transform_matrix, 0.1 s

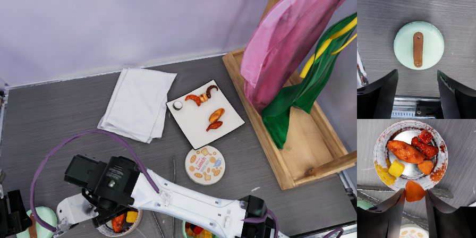R 246 138 124, -10 38 -92, 95 31 3, 32. L 250 418 102, 29 1 -96, 5 -100 1, 57. Camera 147 2 769, 42 -10 -90, -22 -98 0
right matrix: -0.298 0.949 -0.097 0.246 0.869 0.312 0.383 0.138 0.394 0.030 -0.919 0.124; gripper: 0.032
left matrix: 0.956 0.051 0.289 0.250 0.050 -0.999 0.010 0.418 0.289 0.005 -0.957 0.102; gripper: 0.057

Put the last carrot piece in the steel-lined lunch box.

right matrix: -0.305 0.947 -0.104 0.243 0.868 0.322 0.378 0.140 0.391 0.025 -0.920 0.120; gripper: 0.000
left matrix: 0.956 0.050 0.289 0.250 0.050 -0.999 0.010 0.418 0.289 0.004 -0.957 0.102; gripper: 0.058
